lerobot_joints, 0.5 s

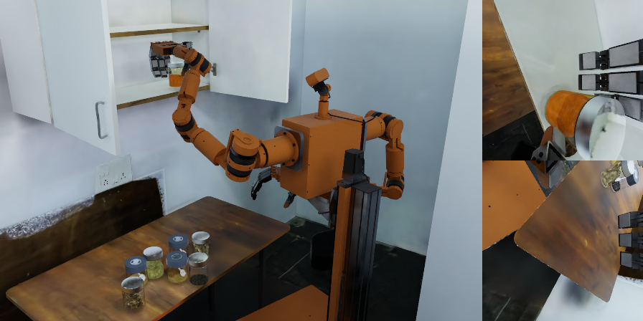R joints 95 -72 -124 -93 127 21 -109, 344 -52 165, -14 10 -98, -99 -5 14, 114, tips -129 -30 147, -223 -160 112, -204 -195 107, -176 -221 95. L joints -22 81 -31 -51 -28 55 -42, 746 275 782, -7 -16 -98, 73 66 -16, 54, tips -129 53 135, -170 138 122, -119 142 128, -91 164 116. Torso joints 631. Base. Head 28 33. Camera -1213 1284 1128, 77 -54 -34, -58 -82 0
{"right_j1.pos": 95.1, "right_j2.pos": -72.4, "right_j3.pos": -123.5, "right_j4.pos": -92.8, "right_j5.pos": 126.9, "right_j6.pos": 21.5, "right_j7.pos": -109.2, "right_grip.pos": 100, "right_thumb_x.pos": -128.7, "right_thumb_y.pos": -30.0, "right_thumb_z.pos": 147.4, "right_index_x.pos": -223.3, "right_index_y.pos": -160.2, "right_index_z.pos": 112.1, "right_middle_x.pos": -204.3, "right_middle_y.pos": -195.1, "right_middle_z.pos": 107.1, "right_ring_x.pos": -175.9, "right_ring_y.pos": -220.8, "right_ring_z.pos": 95.4, "left_j1.pos": -21.5, "left_j2.pos": 81.3, "left_j3.pos": -31.3, "left_j4.pos": -51.3, "left_j5.pos": -28.2, "left_j6.pos": 55.1, "left_j7.pos": -42.2, "left_grip.pos": 44, "left_thumb_x.pos": -129.3, "left_thumb_y.pos": 53.2, "left_thumb_z.pos": 134.9, "left_index_x.pos": -169.8, "left_index_y.pos": 138.3, "left_index_z.pos": 122.1, "left_middle_x.pos": -118.6, "left_middle_y.pos": 142.0, "left_middle_z.pos": 127.7, "left_ring_x.pos": -91.1, "left_ring_y.pos": 163.5, "left_ring_z.pos": 116.2, "t1.pos": 631.3, "forward.pos": 0.0, "left.pos": 0.0, "turn_left.pos": 0.0, "pan.pos": 28.0, "tilt.pos": 32.9}

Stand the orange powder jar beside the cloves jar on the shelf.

{"right_j1.pos": 95.1, "right_j2.pos": -72.4, "right_j3.pos": -123.5, "right_j4.pos": -92.8, "right_j5.pos": 126.9, "right_j6.pos": 21.5, "right_j7.pos": -109.2, "right_grip.pos": 100, "right_thumb_x.pos": -129.0, "right_thumb_y.pos": -29.9, "right_thumb_z.pos": 147.4, "right_index_x.pos": -223.2, "right_index_y.pos": -160.2, "right_index_z.pos": 112.2, "right_middle_x.pos": -204.9, "right_middle_y.pos": -195.6, "right_middle_z.pos": 107.1, "right_ring_x.pos": -175.3, "right_ring_y.pos": -220.4, "right_ring_z.pos": 96.2, "left_j1.pos": -20.8, "left_j2.pos": 81.0, "left_j3.pos": -31.3, "left_j4.pos": -52.8, "left_j5.pos": -27.6, "left_j6.pos": 55.4, "left_j7.pos": -42.7, "left_grip.pos": 73, "left_thumb_x.pos": -129.9, "left_thumb_y.pos": 49.4, "left_thumb_z.pos": 137.2, "left_index_x.pos": -179.6, "left_index_y.pos": 148.0, "left_index_z.pos": 125.7, "left_middle_x.pos": -154.5, "left_middle_y.pos": 176.5, "left_middle_z.pos": 124.2, "left_ring_x.pos": -125.2, "left_ring_y.pos": 198.7, "left_ring_z.pos": 113.2, "t1.pos": 631.3, "forward.pos": -0.1, "left.pos": 0.0, "turn_left.pos": 0.0, "pan.pos": 27.8, "tilt.pos": 32.9}
